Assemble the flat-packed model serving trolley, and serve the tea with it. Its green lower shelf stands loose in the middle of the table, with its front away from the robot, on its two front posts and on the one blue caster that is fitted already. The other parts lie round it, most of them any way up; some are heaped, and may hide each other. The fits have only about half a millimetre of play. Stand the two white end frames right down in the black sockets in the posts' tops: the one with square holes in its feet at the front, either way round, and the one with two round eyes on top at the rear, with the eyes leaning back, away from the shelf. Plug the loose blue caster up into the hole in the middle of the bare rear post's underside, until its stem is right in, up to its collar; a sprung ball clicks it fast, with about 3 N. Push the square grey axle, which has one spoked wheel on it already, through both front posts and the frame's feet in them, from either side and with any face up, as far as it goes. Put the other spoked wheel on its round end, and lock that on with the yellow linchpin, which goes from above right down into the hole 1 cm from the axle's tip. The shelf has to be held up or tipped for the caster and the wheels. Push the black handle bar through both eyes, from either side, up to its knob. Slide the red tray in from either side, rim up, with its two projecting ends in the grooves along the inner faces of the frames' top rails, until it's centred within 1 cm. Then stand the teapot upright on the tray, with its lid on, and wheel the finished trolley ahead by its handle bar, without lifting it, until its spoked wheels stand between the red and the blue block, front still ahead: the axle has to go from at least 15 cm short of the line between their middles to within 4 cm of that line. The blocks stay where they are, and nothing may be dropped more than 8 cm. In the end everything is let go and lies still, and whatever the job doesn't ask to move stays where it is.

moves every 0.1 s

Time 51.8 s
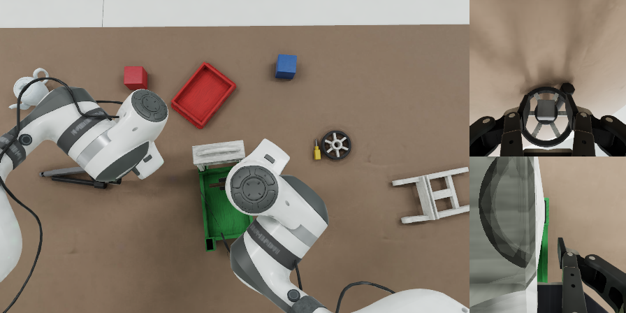C583 R508704259500600509599499513029e587592176 L417710265448581474504472404048e395605191

R497510505 L498498502502501502500
R497508504 L498497503502501502500
R497508504 L498498503502501502500
R497508504 L498499503
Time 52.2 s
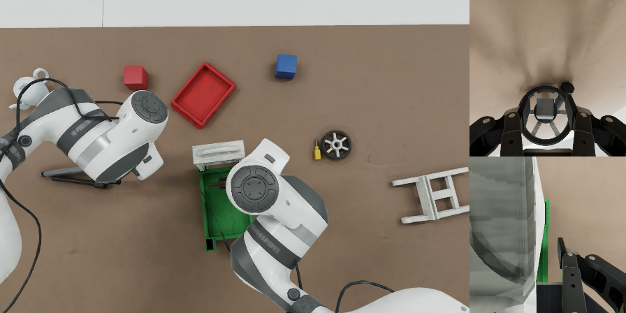C583 R508704259499600509599499513029e587593176 L417710265447581475504473404048e395604190

R497508503501501501471 L498500503501501502460
R498507502501501501471 L498500503501501502460
R497504500500501500472 L498500503501501502460
R498502500500500500488 L499500503501501502469
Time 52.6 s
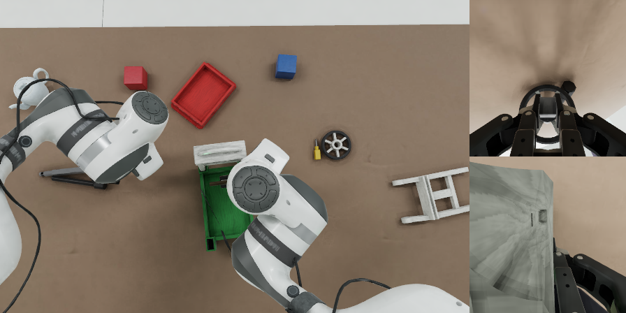C583 R508706260499599510599500512008e587593177 L417710266447581476503473404021e396604190

R500501499500500500492 L500500502501500501479
R500501499500500500492 L501500501501500501479
R500501499500500500492 L501500501501500501479
hold
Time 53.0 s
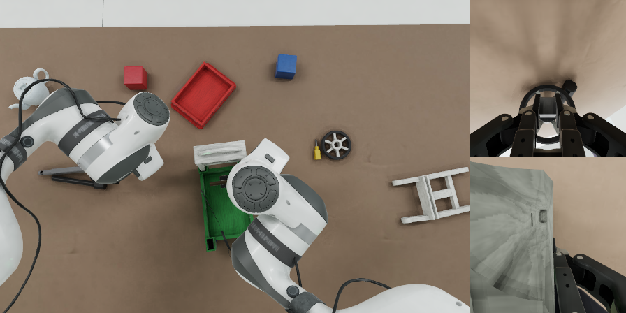C583 R508706260499599510599500512008e587593177 L416710266446581476503474404021e396604190

hold
hold
hold
R500497498502500500492 L499491500
R500493496505500500492 L499482500
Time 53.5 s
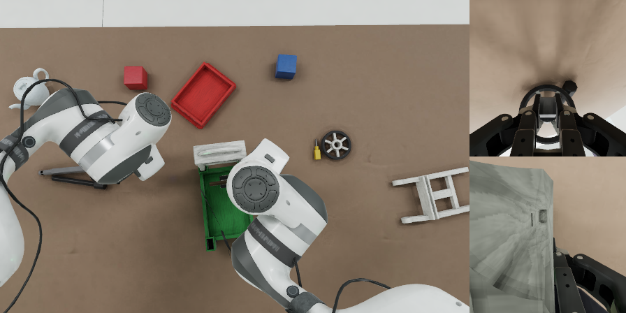C583 R507706260498599511599500512008e587593176 L417710266445581477503474403021e396604190

R500490495508500501492 L499470500
R502487493509500501492 L500463499
R504485491508500501492 L500461497
R506484492507501500492 L503468495496500498490
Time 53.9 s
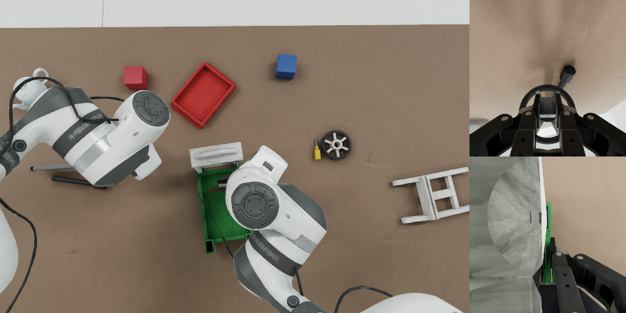C583 R506705259497599517599501513008e587592174 L415701268443580480503478402021e397601187

R507479492509501500492 L504479494495499496490
R507477493510501500492 L505490493495499495490
R507476492511500500492 L506496492494498495490
R508479493508500500492 L505498492494498495490
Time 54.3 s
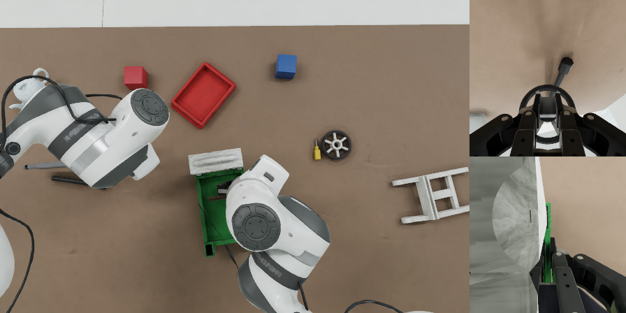C583 R506702258496597524599501513008e587590170 L415698268442579481503479402021e398600185

R508480494508501500492 L505498492494498495490
R508480495508501500492 L505498493494498495490
R507479496508501500492 L504498495496499496490
R507478496509501500492 L504498498497499497490
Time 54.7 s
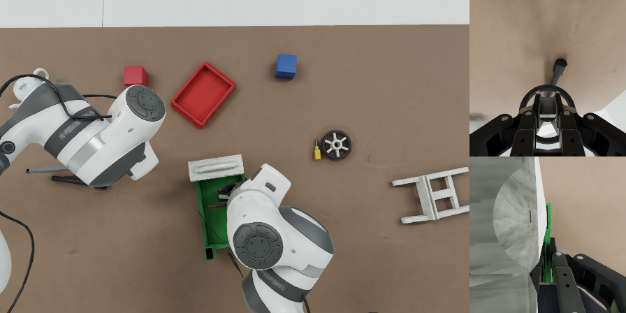C583 R506700256496596529599500513008e588588166 L416697266445580477503475403021e398600185

R507479496508501500492 L503500499
R507482497506501500492 L503501500
R507484498504501500492 L502503501
R507486500503501500492 L502504501
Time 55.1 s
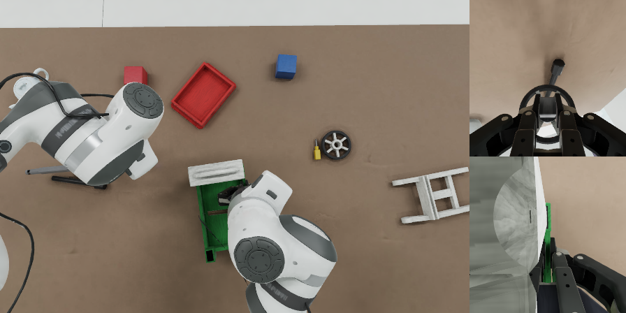C583 R506699255496595532599500513008e588587163 L416697266446581476503474404021e397600185

R506486501503501500492 L501503501
R506486501503501500492 L500502501
R506486501503501500492
R505487501
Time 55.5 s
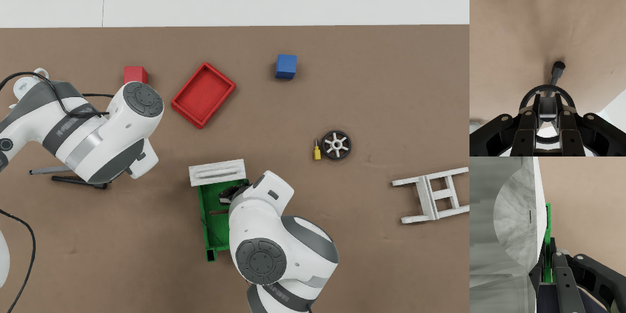C583 R507698256496594533599500513008e588587163 L417698266446581475503473404021e397600186

R504489500
R502494499
R501498499
hold
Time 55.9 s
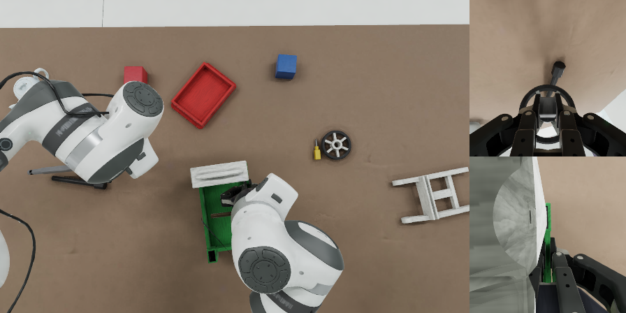C583 R508695255496593536599500512008e589585159 L417698266446581475503473404021e397600186

R499503500
R498503501
R498502501
R498502501
R498502501
R498502501
R498502501
R498502501
R498502501
R498501501
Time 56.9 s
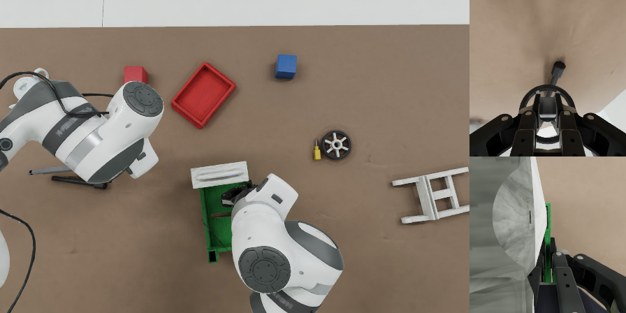C583 R508695255496593535599499512008e589585160 L417698266446581475504473404021e397600186

R498501502
R498500502
R498499502
R498498502
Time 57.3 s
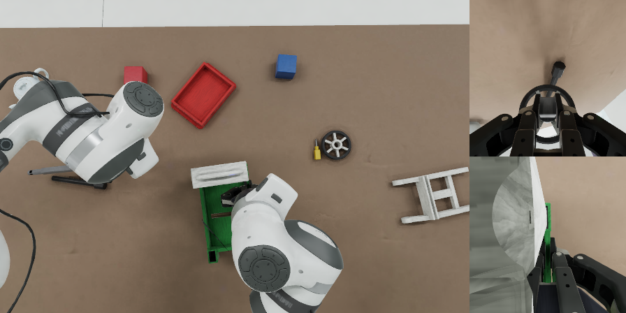C583 R508696255496594535599499512008e589586160 L417698266446581476504473404021e397600186

R498498502
R499499501
hold
hold
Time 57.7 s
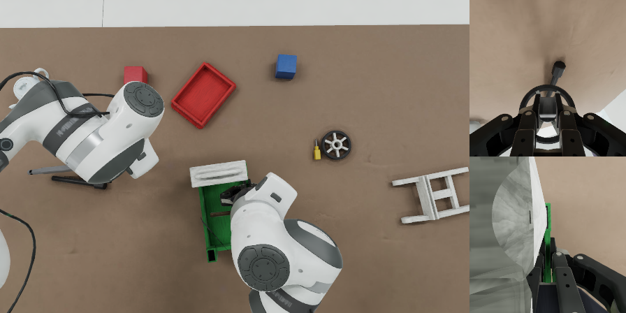C583 R508695256496594535599500512008e589586160 L417697266446581476504473404021e397600186

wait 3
L500488496503485497490
L501477493505469493490
L502468491506455488490
L502463491507449485490
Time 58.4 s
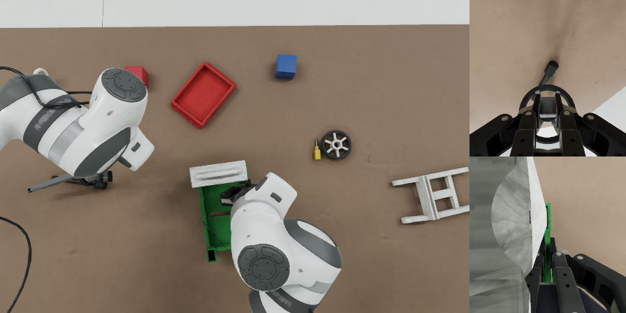C583 R508695256496594535599500512008e589586160 L417692264457584467530479407021e396599184

L502467492506446485490
L503473492505445486490
L506482491503445488490
L508490492502445488490
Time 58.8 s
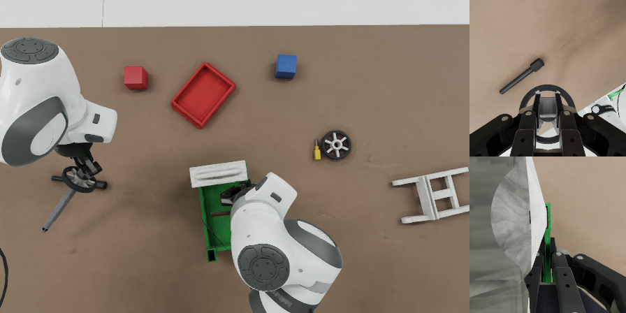C583 R508695256496594535599500512008e589586160 L416684261487589457573479435021e393596179

L509498494501445489490
L508505494500444491490
L506512492498444492490
L505515492497444493490
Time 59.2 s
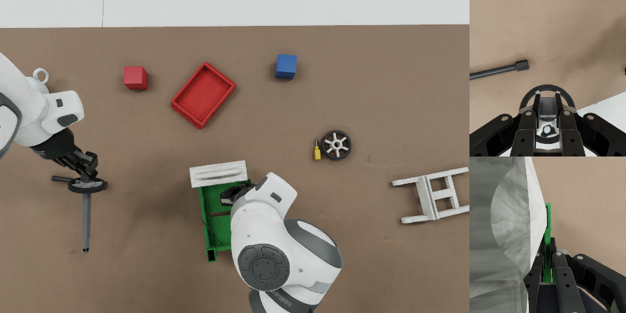C583 R508695256496594535599500512008e589586160 L418685259518588457595472484021e390593174

L504519491495444493490
L504520492494443494490
L503522492492443494490
L503523493491443494490
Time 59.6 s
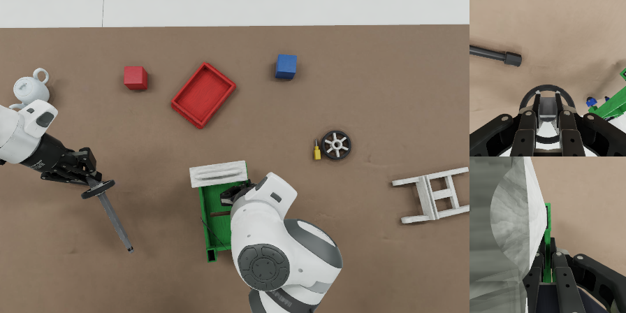C583 R508695256496594535599500512008e589586160 L419691257544584467587469538021e391590168

L502522493490444494490
L501522494489444494490
L500520494487444493490
L499519495486444493490
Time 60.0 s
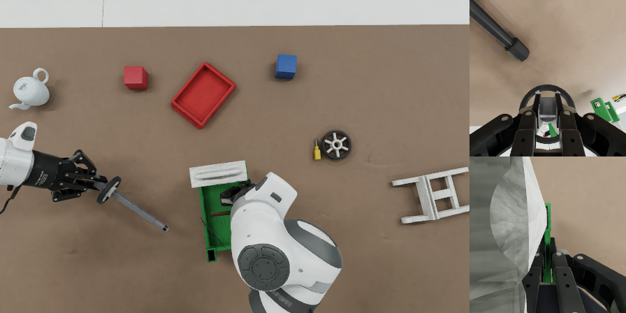C583 R508695256496594535599500512008e589586160 L420698255560578482558472577021e393587163

L498517495485444493490
L497517496485444493490
L508513498487452494490
L519510500490459495490
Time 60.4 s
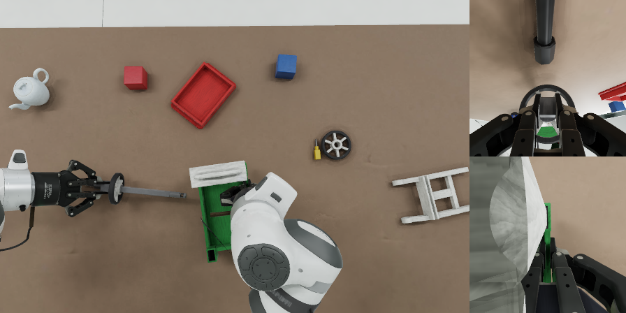C583 R508695256496594535599500512008e589586160 L422705253570571506505487599021e398585157

L516504502494473497490
L511500504497483499490
L503496505500490500490
L499495508501492500490
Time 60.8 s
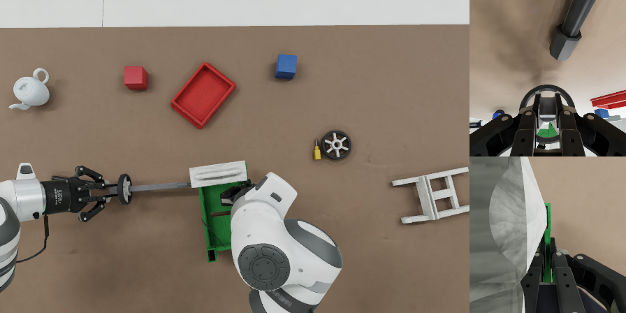C583 R508695256496594535599500512008e589586160 L426706252570571512491492599021e402584154

L498496508501493499490
L498497508501493499490
L499497506501495499490
L499498503501497500490
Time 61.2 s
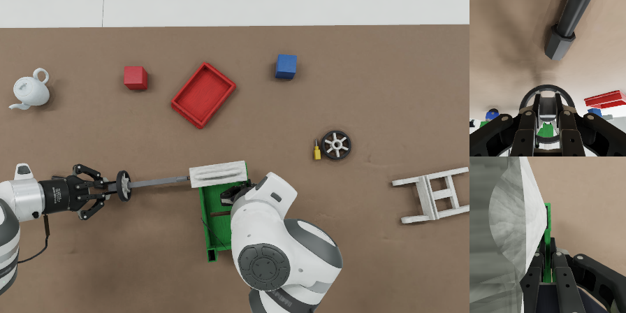C583 R508695256496594535599500512008e589586160 L425706254570570516486491599021e402584153

L500498501
hold
hold
hold
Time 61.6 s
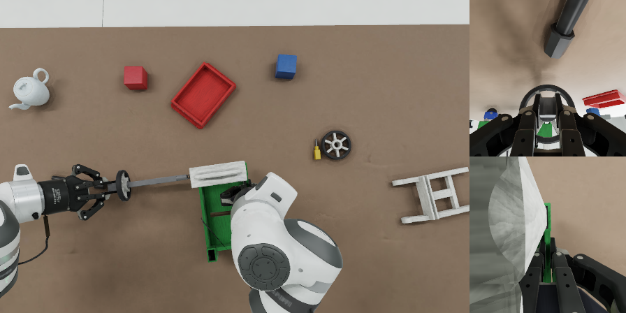C583 R508695256496594535599500512008e589586160 L425705254569570517485491598021e403584153

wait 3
L502503501500500499490
L504505502501501497490
L506507502501501496490
L505507502501501497490
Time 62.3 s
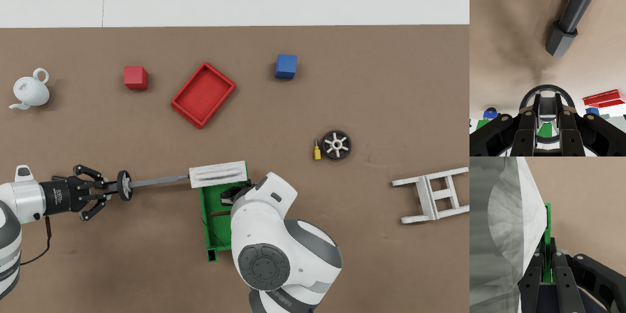C583 R508695256496594535599500512008e589586160 L426705254570570517484491598021e403584153

L506507503502502497490
L508506504502502498490
L507505505502502498490
L506505505501502498490
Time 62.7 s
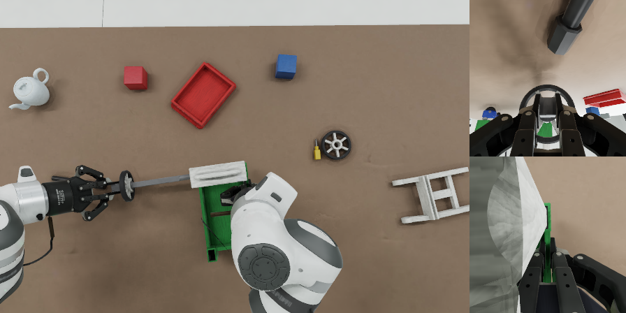C583 R508695256496594535599500512008e589586160 L427705254570569518484491598021e403584153

L504505504501502498490
L503505504501502498490
L503505504501502498490
L503505504501502498490
L503505504
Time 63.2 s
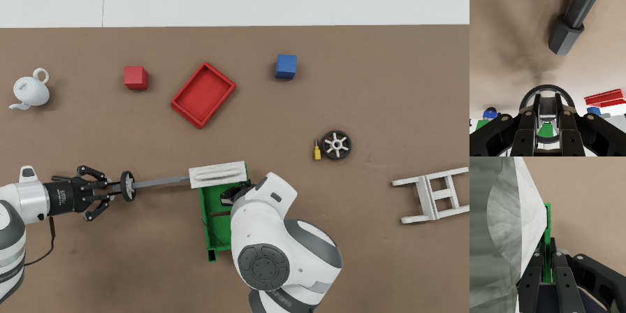C583 R508695256496594535599500512008e589586160 L428706253570569517485491598021e403584153

L504503505
L505500506
L506498506
L506497505
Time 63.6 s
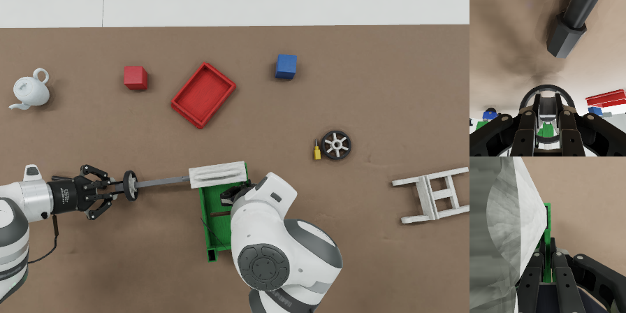C583 R508695256496594535599500512008e589586160 L429707254571568517486491599021e401585155

L505497504
L505497503
L506497503
L506497503
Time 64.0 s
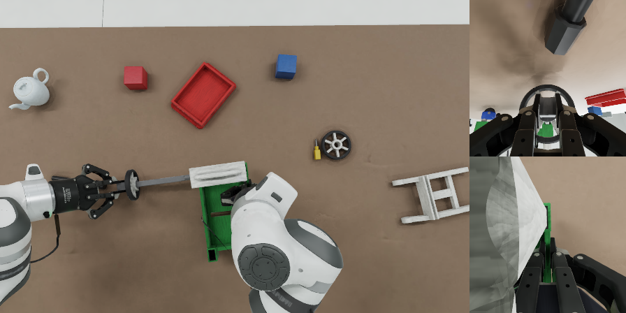C583 R508695256496594535599500512008e589586160 L430707255571568517485490598021e401585155

L507497503
L508496502
L509497503
R498500500 L510498503
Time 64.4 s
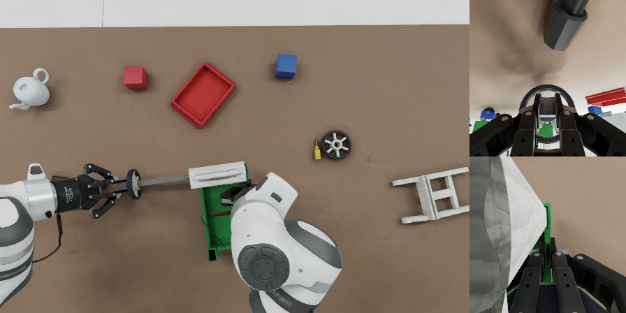C583 R508695255496594535599499512008e589586160 L432707255571568517486490598021e401585155

L511499503500501499490
L510500504500501498490
L508500504
L508500505500502498490
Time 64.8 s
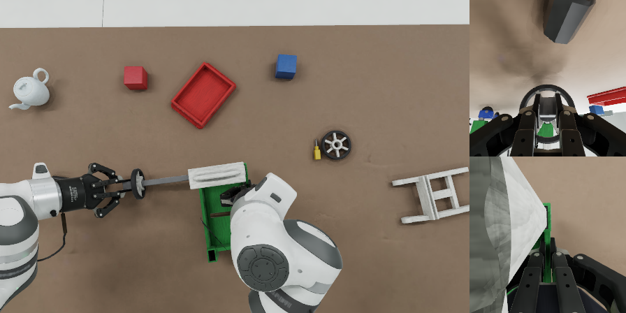C583 R508695255496594535599499512008e589586160 L434708255572567517486490599021e401585156

L509499505
L510499505501503499490
L512498505500504499490
R497500499 L513497505498504500490
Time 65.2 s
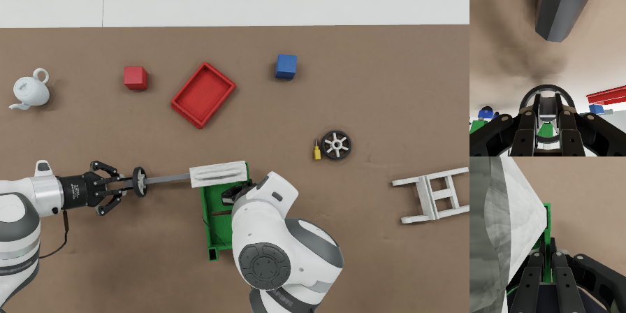C583 R509695256496594535599499512008e589586160 L435708257573566516487490599021e400586158

R497500499 L514497505497505500490
R497500499 L512499503497503500490
L509500501496502500490
L507501499496501500490
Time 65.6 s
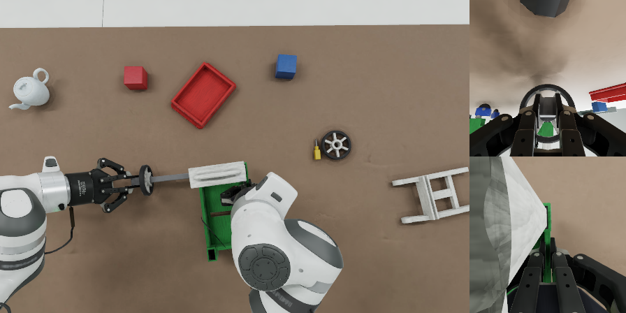C583 R508695256496594535599500512008e589586160 L439708258575565515489491599021e399586160

L507501498498500500490
L508501498500500500490
L509501498502499500490
L511499499503500501490
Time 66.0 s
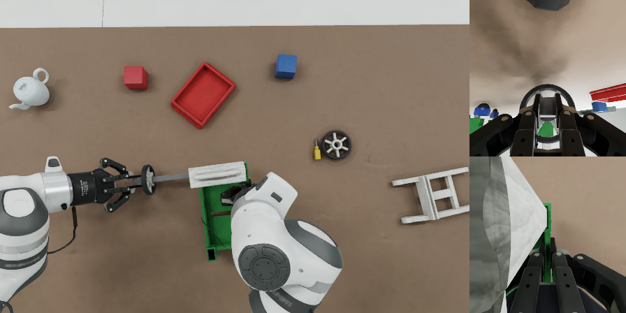C583 R508695256496594535599500512008e589586160 L440708258575564516488490599021e398586160

L512498500505500502490
R498500499 L512497499504501503490
R498500499 L512496498502502503490
R498500499 L512495497500502503490
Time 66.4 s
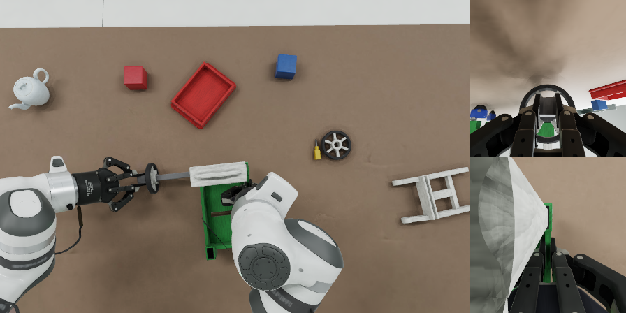C583 R508695256496594535599499512008e589586160 L443708259574564517488487598021e399586160

R498500500 L510495498499502503490
L511495497497501502490
L513496496495501501490
L512496496493500500490
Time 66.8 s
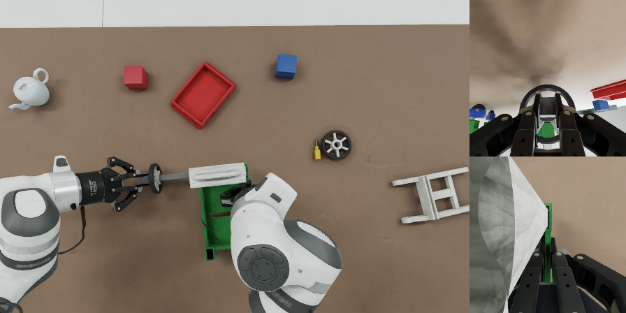C583 R508695255496594535599499512008e589586160 L445708259574565517488488599021e400586160

L513497496495500500490
L513498497496500499490
L514498497
L516497498498501500490
